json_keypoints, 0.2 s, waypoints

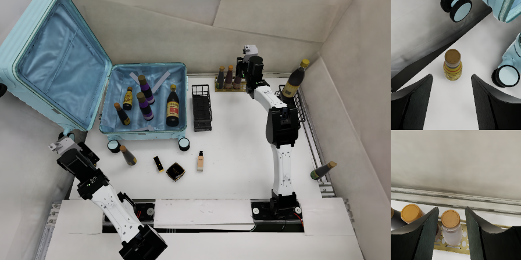R 690 -210 160, 97 14 -21, 14 -99 0, 38. L 179 489 165, 63 66 -41, 72 -69 1, 55. Camera -151 26 953, 50 0 -87, -1 -100 -1
{"right": {"points": [573.5, -226.4, 184.7, 685.5, -180.7, 159.9, 693.9, -238.4, 159.9]}, "left": {"points": [103.3, 409.8, 213.6, 206.3, 462.8, 165.0, 152.5, 514.4, 164.3]}}

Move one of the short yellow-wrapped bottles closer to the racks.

{"right": {"points": [547.1, -229.8, 204.5, 658.1, -184.4, 175.0, 666.5, -242.1, 175.3]}, "left": {"points": [104.5, 410.1, 206.3, 207.8, 461.5, 156.5, 154.8, 514.0, 156.5]}}
